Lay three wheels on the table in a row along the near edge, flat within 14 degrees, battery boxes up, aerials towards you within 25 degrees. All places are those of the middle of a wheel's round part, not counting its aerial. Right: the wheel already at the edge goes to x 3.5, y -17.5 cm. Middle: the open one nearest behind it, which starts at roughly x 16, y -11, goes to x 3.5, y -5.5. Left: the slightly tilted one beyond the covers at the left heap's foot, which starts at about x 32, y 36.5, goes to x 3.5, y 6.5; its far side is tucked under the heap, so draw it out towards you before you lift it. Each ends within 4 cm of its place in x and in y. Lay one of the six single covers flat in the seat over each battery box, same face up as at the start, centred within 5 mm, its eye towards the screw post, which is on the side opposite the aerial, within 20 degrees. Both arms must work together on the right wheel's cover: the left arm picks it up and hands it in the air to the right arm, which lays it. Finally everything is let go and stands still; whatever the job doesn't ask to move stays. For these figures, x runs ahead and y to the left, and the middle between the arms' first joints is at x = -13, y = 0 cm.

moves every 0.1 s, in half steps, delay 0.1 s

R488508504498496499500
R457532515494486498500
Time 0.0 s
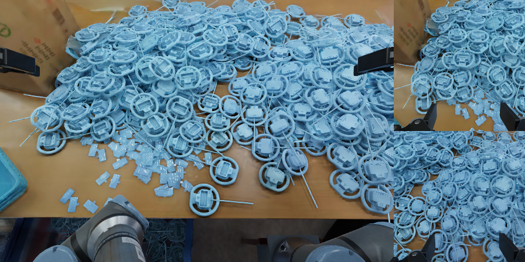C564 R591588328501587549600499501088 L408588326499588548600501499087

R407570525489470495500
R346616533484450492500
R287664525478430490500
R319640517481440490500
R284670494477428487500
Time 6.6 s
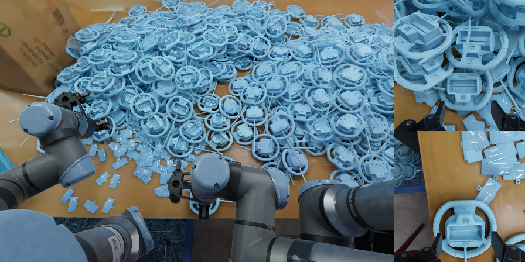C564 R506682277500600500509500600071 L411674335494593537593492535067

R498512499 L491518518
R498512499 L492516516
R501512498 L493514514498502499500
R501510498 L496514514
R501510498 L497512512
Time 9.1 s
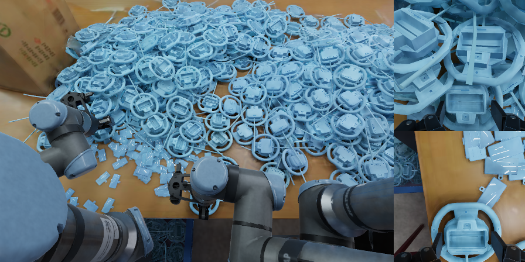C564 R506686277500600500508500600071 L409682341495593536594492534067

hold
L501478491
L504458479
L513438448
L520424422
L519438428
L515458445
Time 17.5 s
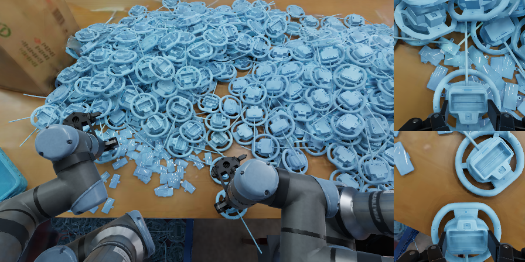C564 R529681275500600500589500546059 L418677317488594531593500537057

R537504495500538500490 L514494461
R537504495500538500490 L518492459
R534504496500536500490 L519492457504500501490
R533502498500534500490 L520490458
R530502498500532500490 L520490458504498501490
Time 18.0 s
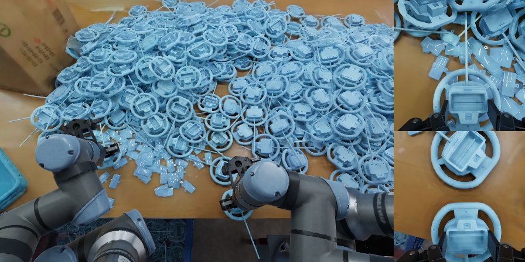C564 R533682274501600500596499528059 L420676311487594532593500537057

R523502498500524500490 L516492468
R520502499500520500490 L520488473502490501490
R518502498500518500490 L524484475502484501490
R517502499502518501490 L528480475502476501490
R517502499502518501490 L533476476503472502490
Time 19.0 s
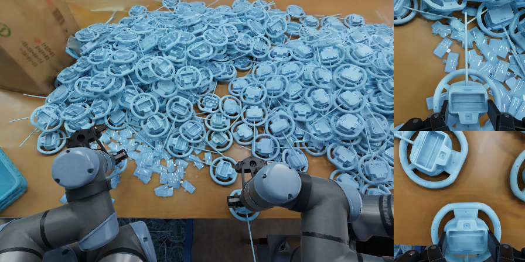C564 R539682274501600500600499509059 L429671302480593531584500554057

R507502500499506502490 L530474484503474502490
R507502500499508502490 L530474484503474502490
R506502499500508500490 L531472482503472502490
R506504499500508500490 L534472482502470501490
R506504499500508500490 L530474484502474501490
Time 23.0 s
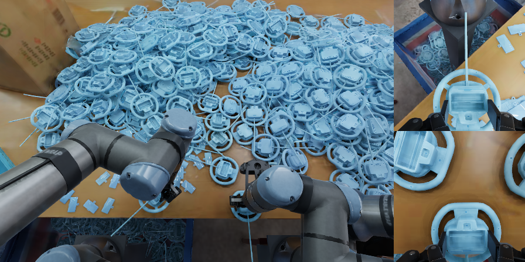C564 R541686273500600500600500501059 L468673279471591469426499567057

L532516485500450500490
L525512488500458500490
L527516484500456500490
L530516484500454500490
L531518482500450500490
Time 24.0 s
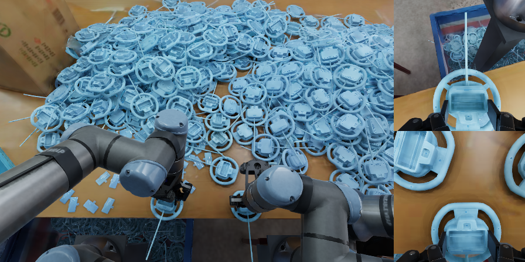C564 R541686273500600500600500501059 L476678274488591460404499526057

L522514488500466500490
L521512490500468500490
L521512490500472500490
L518512490500474500490
L517510492500476500490
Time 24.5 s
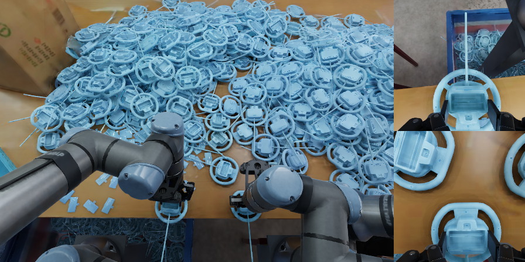C564 R541686273500600500600500501059 L480680272495591458400499509057

L514510493500480500490
L511508495500484500490
L509508497500490500490
L507508497500494500490
L507508497
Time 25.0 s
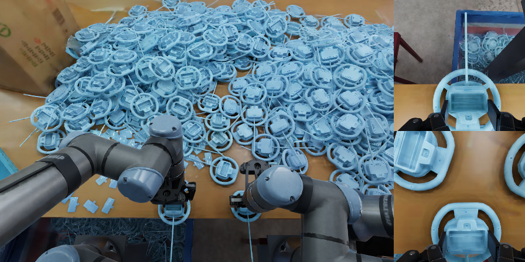C564 R541686273500600500600500501059 L482681271499591458400499500057

L507508497
L508506496
L507506497
L507506497
L507506497
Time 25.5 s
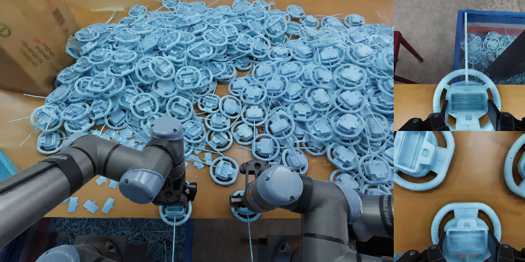C564 R541686273500600500600500501059 L482683271500591458400499499057

L505506496
L505506496
L505506496
L505506496
L506506499
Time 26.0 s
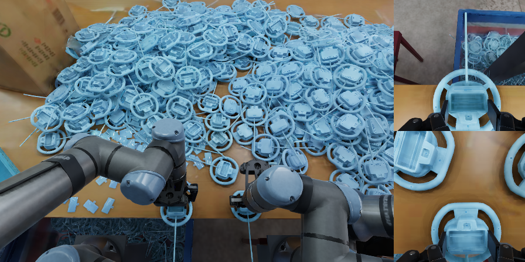C564 R541686273500600500600500501059 L483684270500591458400499499057

L506506499
L506504499
L504504498
hold
hold
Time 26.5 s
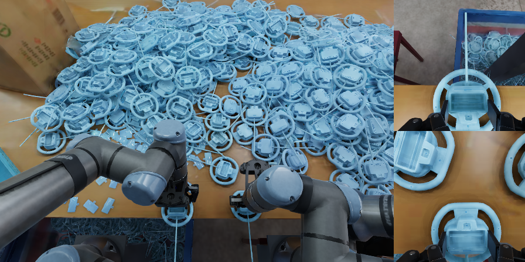C564 R541686273500600500600500501059 L484685270500591458400499499057

hold
hold
hold
R500500500500500500514 L500498500500500500514
R500500500500500500510 L500498500500498500509
R500500500500500500510 L500498500500500500509
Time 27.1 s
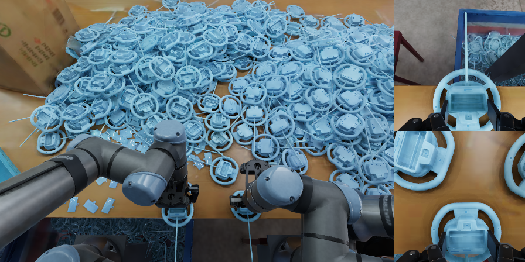C564 R541686273500600500600500501059 L484685270500591458400499499057

R500500500500500500510 L500498500500500500509
R499480504500502500509 L492478504500500500505
R497460508499506502500 L486456507501502498500
R495458511497510501500 L476452511
R494462513497512501500 L470454513501506498500
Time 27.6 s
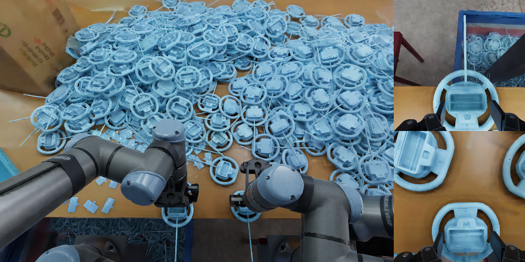C564 R541684274500600500600500500069 L483683270500591458400499499066

R493472514497514501500 L464460515
R493480514496516499500 L463466516500506500500
R493484517496518499500 L460470517500506500500
R493486517496518499500 L460472517502506501500
R492486516497518501500 L460472517502506501500
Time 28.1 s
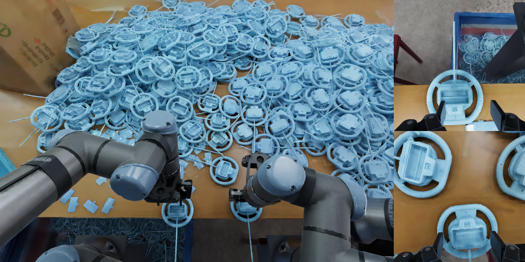C564 R540680276500600498600500492069 L478677272499591458400500501066

R493488514497516501500 L464476515502506501500
R493488514497516501500 L464474515502506501500
R492488516496516502500 L464474515500506500500
R492488516496518502500 L463474516500506500500
R492488516496518502500 L461474515500506500500
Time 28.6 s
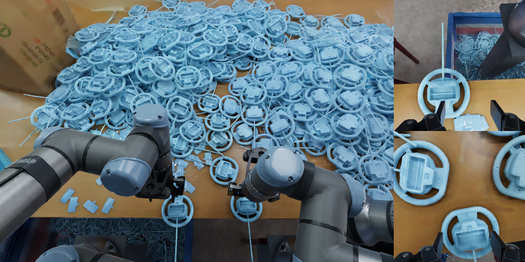C564 R539678278500600496599500484069 L473673274498591459400499505066

R491488518494518501500 L460474517501506498500
R491488518496518499500 L460472517501506498500
R490488515496516499500 L463474516503506499500
R490488519494520501500 L461474515502506501500
R486486524494526501500 L461476515502506501500
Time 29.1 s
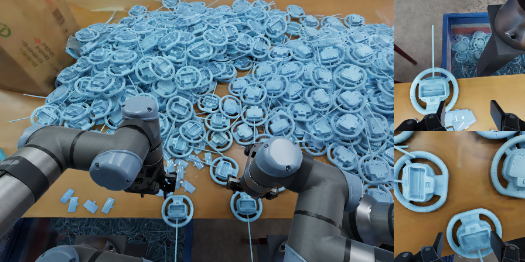C564 R538676280499600494597500475069 L467669276497591459400500508066

R486486529493530503500 L460476517502506501500
R485488531493530503500 L461478515500506500500
R487490527492540504500 L460480517500506500500
R487492523491548506500 L460482517500506500500
R490496519490556508500 L457486517500508500500
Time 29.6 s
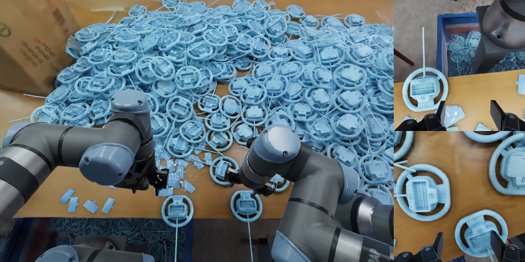C564 R536675284497600491593500462069 L462666278496591459401500510066

R489496517488562507500 L455490518502508501500
R489498517489564509500 L455494518503512499500
R491498518489566509500 L453498520503514499500
R493500514491552506500 L464500515503512499500
R494500513493550507500 L462504513503514499500
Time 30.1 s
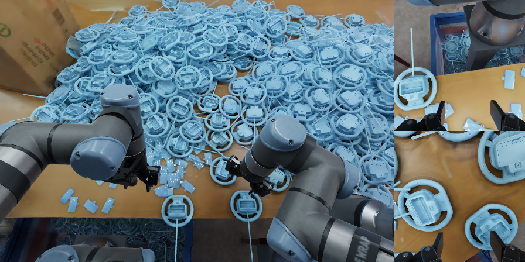C564 R535674287490599488577500436069 L456664281494592460401500515066

R494502513492550509500 L462508513503516499500
R494502508493540507500 L469508511500514500500
R493502510494546508500 L468512512500514500500
R493504510493550510500 L465516513500514500500
R494504513493556510500 L464520515500516500500
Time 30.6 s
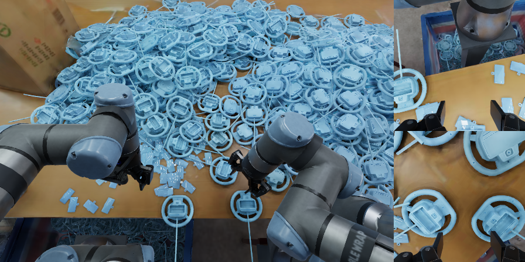C564 R533674289482598488556500417069 L450665283491592462403500523066

R493506514494560513500 L461524515503518499500
R494504513496548509500 L469520511503514499500
R494504513495550511500 L469520511503514499500
R493504514495552511500 L468520512501514498500
R493504514497558512500 L465522513500516500500
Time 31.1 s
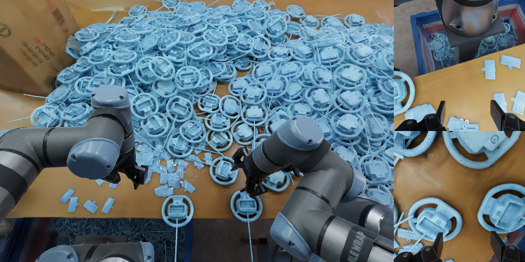C564 R532675291474596492531500405069 L445668285488592464405500530066

R492506516497562512500 L462524513500516500500
R494504513498550511500 L469520511500514500500
R496504514499550512500 L469520511500514500500
R494504513499550512500 L468522512501514498500
R493504514501554513500 L465524513503516499500
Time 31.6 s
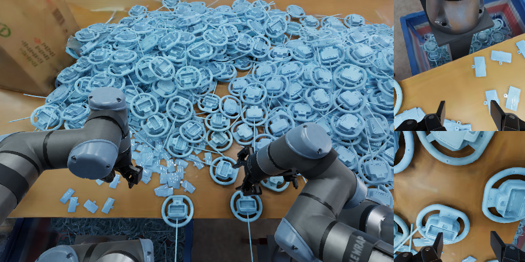C564 R531675293466594499503500400069 L440670287486593465407500538066

R492504516503560514500 L462526513503516499500
R494504513502548511500 L469520511503514499500
R494504513502538508500 L466520511500514500500
R494504513501528506500 L466522511500514500500
R494504513501522506500 L463524512500516500500
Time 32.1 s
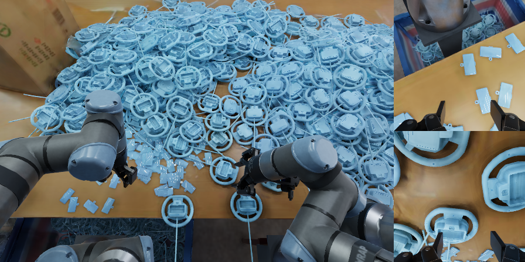C564 R531676295462592509477500403069 L435674289484593467411500545066

R493504514501518506500 L462526513501518498500
R493504514502516504500 L460526514501518498500
R493506514501516503500 L458526516501518498500
R493506514501516503500 L458526516501518498500
R495504511501512503500 L469520511500514500500
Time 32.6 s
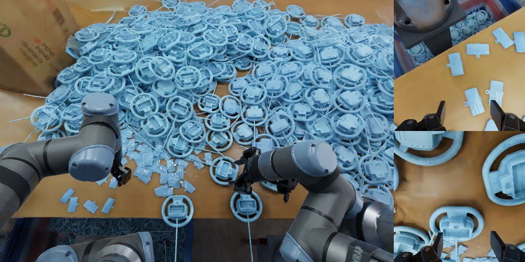C564 R530676297461591514467500405069 L430677291482593469415500552066

R495504511501508503500 L469520511500512500500
R495504511 L472520510500510500500
R495504511 L472520510500510500500
R497504512 L472520510500510500500
R495504511 L473518508500508500500
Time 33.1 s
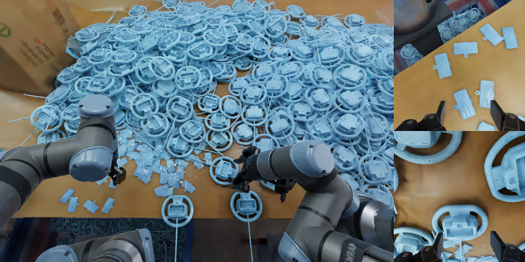C564 R529677299461591516463500407069 L425680293480594471418501558066

R495502511 L474516507500508500500
R495502511 L476516508500506500500
R496502509 L478514507501506498500
R494502508 L481514507
R496502507 L482512505500506500500
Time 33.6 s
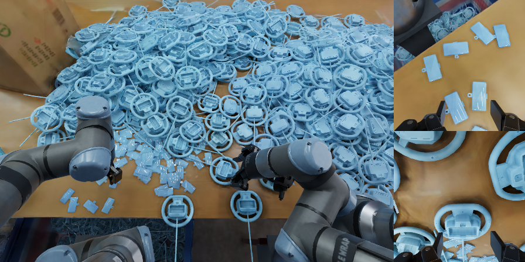C564 R528678300460591516463500407069 L422682294479594472421501561066

R496502507 L485510505
R496502507 L485510505
R497500505 L488508504500504500500
R497500505 L488508504
L489508502
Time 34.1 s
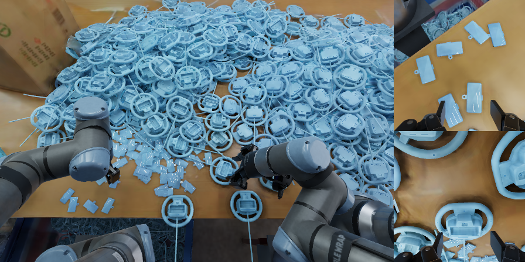C564 R528678301460591516463500407069 L420684295479594473422501563066

L489508502
L492506502
L492506502
L492506502
L492506502
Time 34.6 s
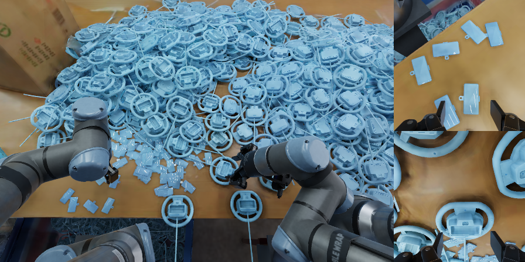C564 R528678301460590516463500407069 L418685295479594473423501563066

L492506502
L492506502
L492506502
L492506502
L492506502
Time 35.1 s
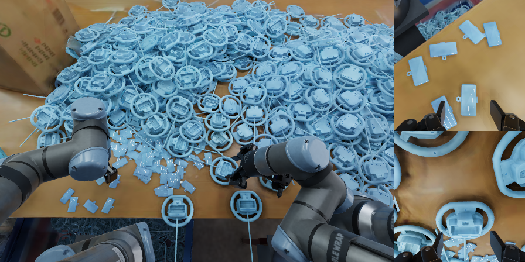C564 R527678301460590516463500407069 L417685296479594473423501563066

L493506500
L494504501
L496504499
hold
hold
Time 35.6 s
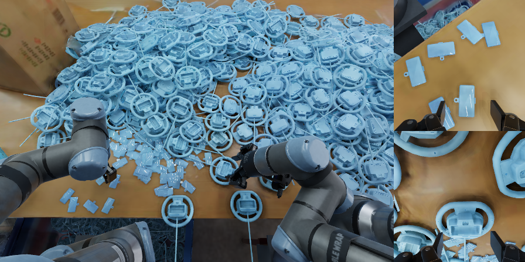C564 R527678301460590516463500407069 L416686296479594473423501563066

hold
hold
hold
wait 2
R500506500 L498500496500502500462
R500512500499500497500 L494502491500502500462
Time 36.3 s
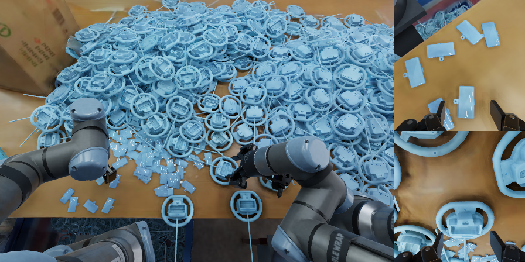C564 R527678301460590516463500407069 L416686296478594473423501563066

R497516501 L491502489500502500462
R496518502 L489504488
R496518502497500498500 L489504488502502501478
R496516502 L491504489502504501493
R496514502 L491504489
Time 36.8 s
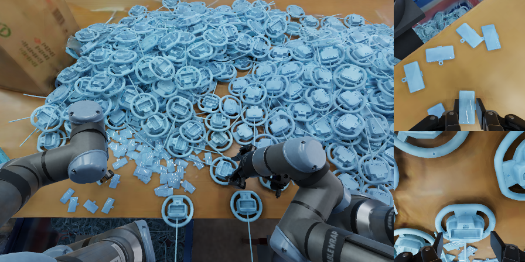C564 R527680302461591515463500407069 L415687294478594473423501564028

R496512502 L492502490
R496510502 L494502491
R496510502 L493502493
R496508502 L493502493
R496508502 L494502494
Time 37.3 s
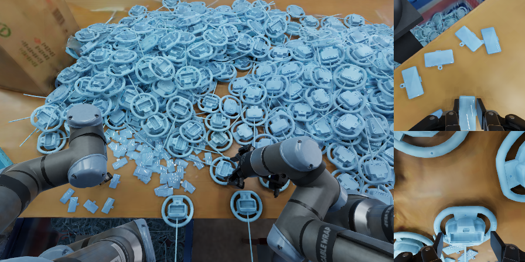C564 R527682302462591514463499407069 L414687293477594473424500565028

R496508502 L494502494500502500500
R496508502 L494502494
R497508501 L494502494
R497508501 L494502494
R496508499 L496500495
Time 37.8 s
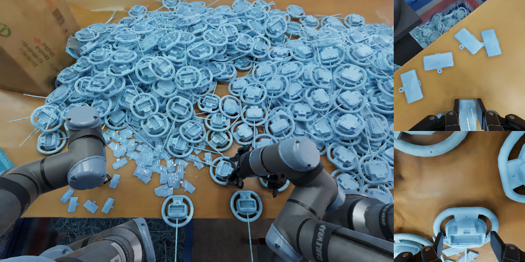C564 R526683302462591514463499407069 L413688291477594473425500566028

R496508499 L498502496
R494508501 L497504498
R496508502 L498506499
R496508502 L498506499
R497506501 L498506499
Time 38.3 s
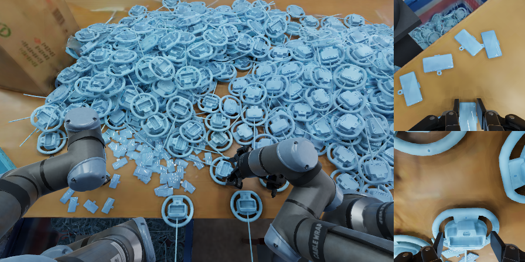C564 R526684302462591514463499407069 L412688291477594474425500566028

R497504501
hold
hold
hold
hold
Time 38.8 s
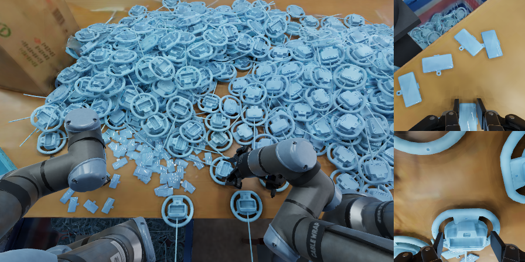C564 R526685302462591514463499407069 L412689291477594474425500566028

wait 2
R500500500501498498460 L500498500500502500471
R500500500501498498460 L500498500500502500471
R500500500501500498460 L500498500500502500471
hold
R500500500500500500460 L500500500500500500477
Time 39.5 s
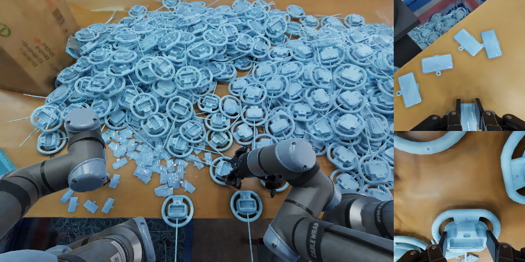C564 R526685302462591514464500407057 L412689291477594474425500566023

R500500500500500500460 L500500500500500500477
R500500500500500500460 L500500500500500500477
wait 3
L500498500
L500496500
L500494500
L499492502
L501492503
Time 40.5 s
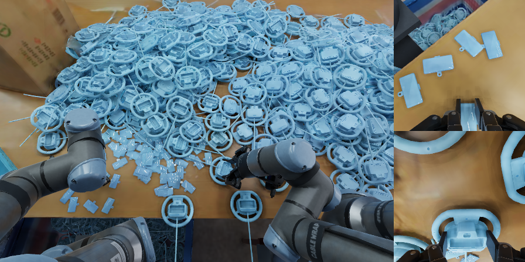C564 R526685302462591515464500407057 L412688290477594474425501566023

L499492504
L501494503
L499496502
L499496502
hold
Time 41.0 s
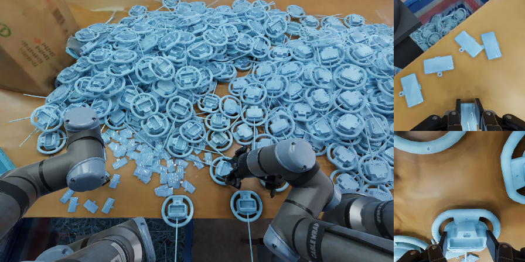C564 R526685302462591515464500407057 L412687291477594474425500566023

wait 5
R507500497 L509494497500494500490
R511498495 L518486495500490500490
R516498494499500497490 L527480492500486500490
R522498493 L535474490500484500490
R519498493 L529480493500488500490
R518498495 L530478491500486500490
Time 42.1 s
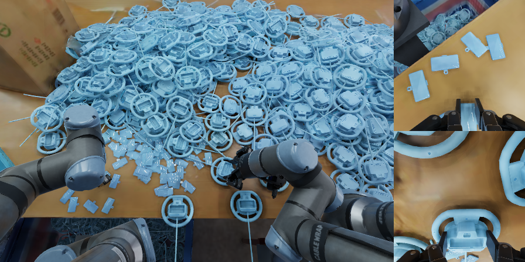C564 R527685302463592515464500407057 L415685290478594473422500563023

R516498494 L533478490500486500490
R516500494499500497490 L535476490500484500490
R516500494 L539476488500482500490
R516500494 L541474489500482500490
R516500494 L542474487500480500490
